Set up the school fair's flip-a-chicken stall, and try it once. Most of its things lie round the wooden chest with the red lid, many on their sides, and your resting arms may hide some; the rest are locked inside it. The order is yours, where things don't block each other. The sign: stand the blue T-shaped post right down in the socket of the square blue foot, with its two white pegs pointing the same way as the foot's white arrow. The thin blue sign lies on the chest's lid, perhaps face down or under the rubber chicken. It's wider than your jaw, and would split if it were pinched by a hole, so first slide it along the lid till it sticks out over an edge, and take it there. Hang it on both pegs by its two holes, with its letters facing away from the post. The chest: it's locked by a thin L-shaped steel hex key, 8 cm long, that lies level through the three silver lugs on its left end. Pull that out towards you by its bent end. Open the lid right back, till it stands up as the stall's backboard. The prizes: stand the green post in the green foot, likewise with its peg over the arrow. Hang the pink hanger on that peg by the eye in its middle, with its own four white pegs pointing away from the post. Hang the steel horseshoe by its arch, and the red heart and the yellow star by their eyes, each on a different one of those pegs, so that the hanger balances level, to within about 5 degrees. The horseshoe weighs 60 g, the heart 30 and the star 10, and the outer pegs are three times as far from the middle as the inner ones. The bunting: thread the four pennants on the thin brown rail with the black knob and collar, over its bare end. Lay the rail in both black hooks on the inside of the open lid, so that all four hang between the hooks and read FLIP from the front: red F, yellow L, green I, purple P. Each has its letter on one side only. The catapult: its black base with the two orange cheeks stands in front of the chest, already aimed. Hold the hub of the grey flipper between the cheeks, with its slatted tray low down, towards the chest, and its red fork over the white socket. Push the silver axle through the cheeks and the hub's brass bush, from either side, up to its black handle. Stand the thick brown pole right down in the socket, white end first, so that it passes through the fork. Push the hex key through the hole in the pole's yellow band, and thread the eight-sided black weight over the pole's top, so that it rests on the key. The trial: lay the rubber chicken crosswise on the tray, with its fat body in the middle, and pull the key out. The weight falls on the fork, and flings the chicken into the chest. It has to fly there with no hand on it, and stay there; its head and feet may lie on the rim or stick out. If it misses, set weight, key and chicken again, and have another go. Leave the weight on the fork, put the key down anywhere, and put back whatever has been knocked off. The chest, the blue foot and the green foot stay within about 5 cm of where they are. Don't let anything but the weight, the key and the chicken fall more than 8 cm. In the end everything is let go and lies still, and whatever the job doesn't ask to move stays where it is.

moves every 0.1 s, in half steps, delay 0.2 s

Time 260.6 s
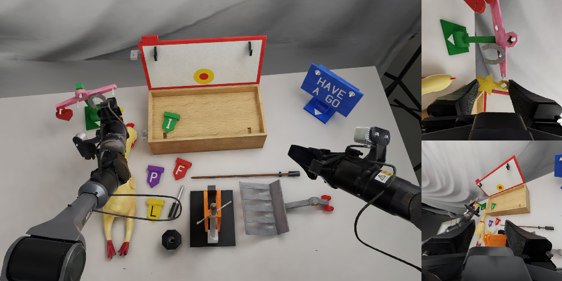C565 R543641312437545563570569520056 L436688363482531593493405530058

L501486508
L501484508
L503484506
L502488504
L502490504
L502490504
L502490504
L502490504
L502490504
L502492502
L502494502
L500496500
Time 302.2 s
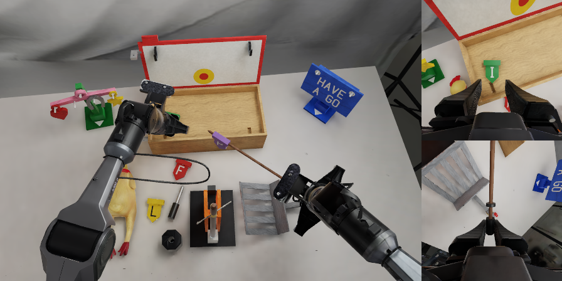C565 R561687301516594530556466576014 L470695357512589544596501471046

L501508514
L499506510
L497504506
L497504506
L497504506
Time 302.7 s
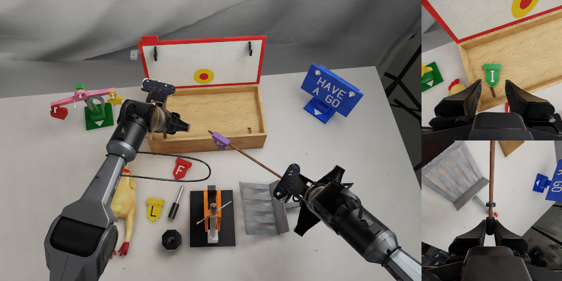C565 R561687301516594530556466576014 L470696359512589545596501471046

L497504506
L498504504
L498504504
L498504504
L500504502
L500504502
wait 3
L500504502
hold
hold
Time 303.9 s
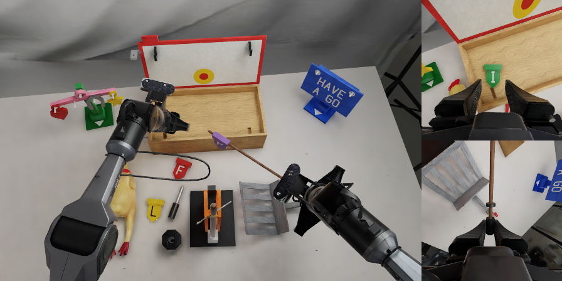C565 R561687301516594530556466576014 L470696359513589545596500472046

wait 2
L501516508502500498500
L503534514
L505548516
L505558514
L503550512
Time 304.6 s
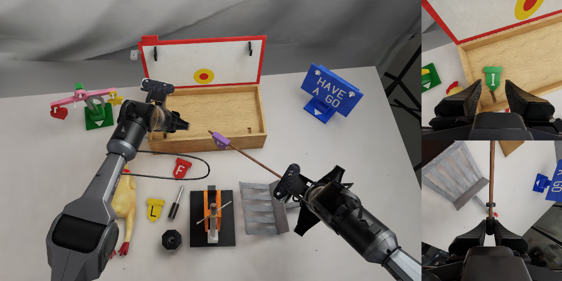C565 R561687301516594530556466576014 L471700362514588546596499473046

L503540510
L501522506
L502506504
hold
hold
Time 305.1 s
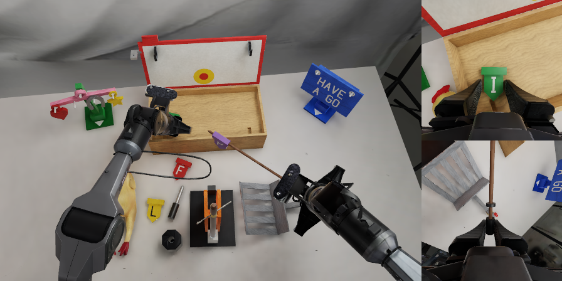C565 R561687301516594530556466576014 L471708363513588545596499473046

L502498502502500500460
L500498502502500500460
L500498500502500500466
L500498500500500500466
L500500498500500500466
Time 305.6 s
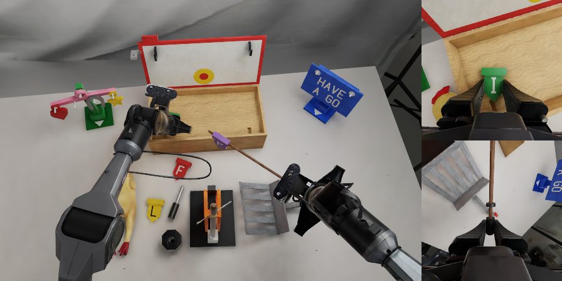C565 R561687301516594530556466576014 L471708364514588546596499473035

L500478496
L498456496
L507430489500506500490
L516412481502510500490
L531410465506524503490
L541414449508534503490
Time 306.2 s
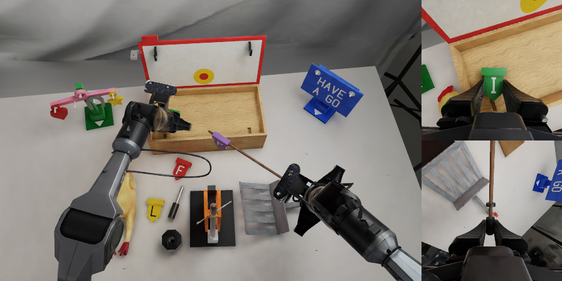C565 R561687301516594530556466576014 L471700363514588546596499471035

L552426434508542503490
L557438425508544503490
L548458434506534503490
L538472451506524501490
L529482466504516500490
